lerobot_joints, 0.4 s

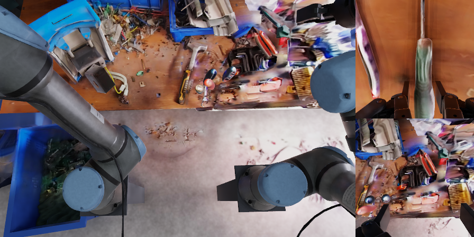R joints -73 -53 -111 -78 83 15, 368 -334 483, 48 2 -88, 0 -100 -2, 88. L joints -40 -117 -117 -36 90 32, 441 588 23, 0 0 -100, 29 -96 0, 35. Camera -37 10 985, 31 0 -95, -2 -100 -1
{"right_j1.pos": -72.6, "right_j2.pos": -53.4, "right_j3.pos": -111.4, "right_j4.pos": -77.6, "right_j5.pos": 82.9, "right_j6.pos": 14.9, "right_grip.pos": 100, "left_j1.pos": -40.4, "left_j2.pos": -117.3, "left_j3.pos": -116.7, "left_j4.pos": -35.9, "left_j5.pos": 90.0, "left_j6.pos": 31.7, "left_grip.pos": 40}

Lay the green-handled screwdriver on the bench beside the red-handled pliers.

{"right_j1.pos": -72.6, "right_j2.pos": -53.4, "right_j3.pos": -111.4, "right_j4.pos": -77.6, "right_j5.pos": 82.9, "right_j6.pos": 14.9, "right_grip.pos": 100, "left_j1.pos": -40.1, "left_j2.pos": -110.6, "left_j3.pos": -114.7, "left_j4.pos": -44.5, "left_j5.pos": 90.0, "left_j6.pos": 32.0, "left_grip.pos": 42}
